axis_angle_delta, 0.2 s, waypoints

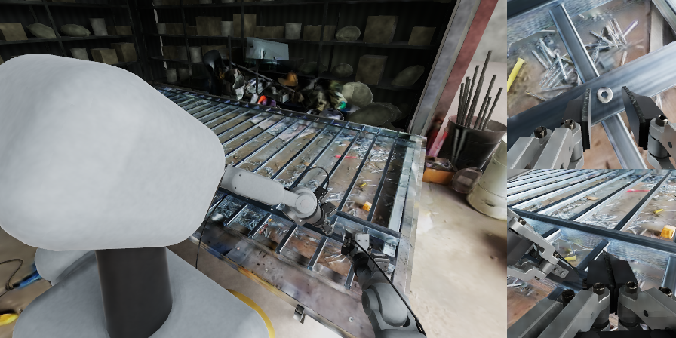R 632 -139 159, 84 49 -24, 50 -86 0, 1. L 656 -72 99, 54 -22 -81, -37 -93 0, 26. Camera -50 -197 807, 70 47 -54, 56 -83 0

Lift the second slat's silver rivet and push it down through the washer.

right position: 0.0 0.3 1.0; rotation: -0.45 0.89 -0.02 1.3; gripper: 0.0
left position: -0.6 1.3 2.7; rotation: -0.21 -0.51 -0.84 8.3; gripper: 3.8
